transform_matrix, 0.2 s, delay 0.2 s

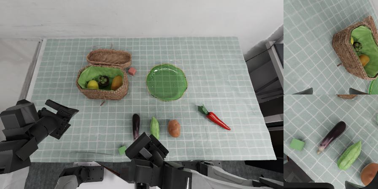R 100 -40 138, 44 23 -87, 65 -75 12, 63. L 246 286 206, 56 4 -83, 69 -58 43, 74. Camera 149 0 755, 33 -1 -94, -4 -100 0
right matrix: 0.623 0.649 0.436 0.100 0.618 -0.751 0.234 -0.040 0.479 0.124 -0.869 0.138; gripper: 0.063
left matrix: 0.458 0.694 0.555 0.246 0.817 -0.575 0.045 0.286 0.350 0.433 -0.830 0.206; gripper: 0.074

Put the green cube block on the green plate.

right matrix: 0.679 0.530 0.509 0.081 0.481 -0.844 0.237 0.010 0.555 0.084 -0.828 0.127; gripper: 0.064
left matrix: 0.429 0.703 0.568 0.243 0.832 -0.553 0.056 0.289 0.353 0.448 -0.821 0.210
